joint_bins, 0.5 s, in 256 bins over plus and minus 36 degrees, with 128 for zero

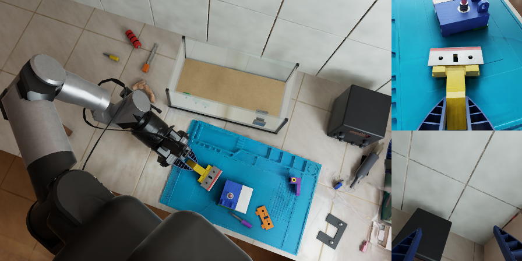R joints -72 -92 74 -99 -26 -1 -42, 599 -264 311, 86 44 -27, 52 -77 37, 84. L joints -57 82 -99 -110 172 23 -140, 258 136 13, 6 -79 -61, -100 -8 0, 21. Camera 127 12 1055, 21 17 -96, 64 -77 0

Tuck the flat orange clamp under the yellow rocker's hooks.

123 167 134 115 44 225 192 206 128 128 128 128 128 128 128 0
